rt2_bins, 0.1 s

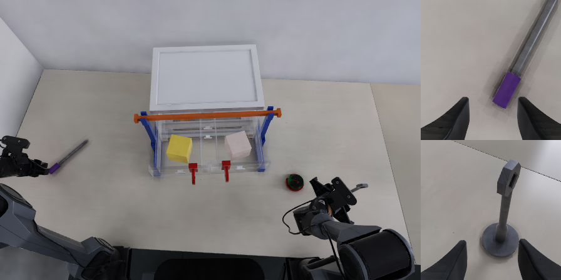R 227 -405 92, 47 -69 -54, -82 -57 1, 43. L 278 587 79, 38 -2 -92, -16 -99 -4, 40. Camera 10 -6 937, 41 2 -91, 5 -100 0

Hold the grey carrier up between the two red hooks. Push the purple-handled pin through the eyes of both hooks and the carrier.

0 128 128 128 128 128 128 145 128 128 128 129 128 118 147
